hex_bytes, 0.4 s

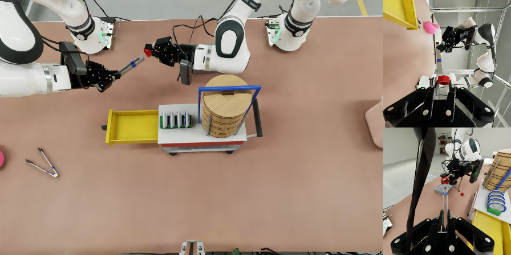R -288 643 447, 68 58 45, 55 0 -84, 16. L -167 618 536, -98 0 18, 0 -100 0, 32. Camera 933, -2 94 35, 100 2 0

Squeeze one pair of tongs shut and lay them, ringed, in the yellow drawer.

8667F28387FB8997FEFFE8007FC804800800800FED
